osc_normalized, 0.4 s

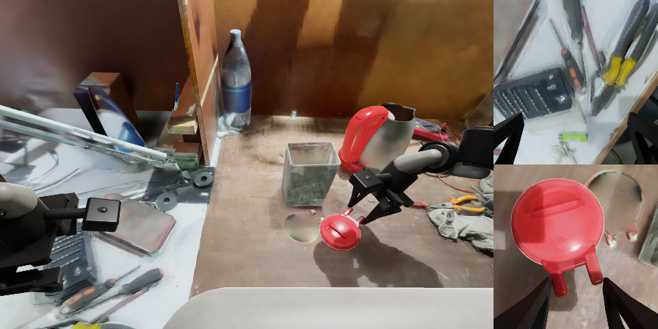R 373 -196 85, -18 43 -88, 93 36 -1, 45. L 226 349 181, -1 5 -100, -97 -26 0, 89. Base. Camera 66 61 557, 70 0 -72, 0 -100 0

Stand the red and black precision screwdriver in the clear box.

[0.034, -0.072, 0.081, -0.101, -0.021, -0.010, 1.00, 0.000, 0.000, 0.000, 0.000, 0.000, 0.000, -1.00, 0.000, 0.000, 0.000]
